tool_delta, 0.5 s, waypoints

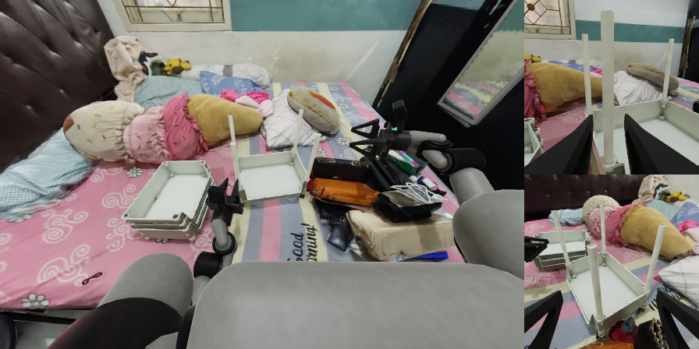R 291 316 466, -91 15 38, 39 1 92, 89. L -95 423 371, 15 -20 97, 99 0 -15, 30. Base. Camera 644, 0 72 69, 100 0 0

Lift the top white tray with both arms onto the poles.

R616499481 L618499524500501500501 B500500500
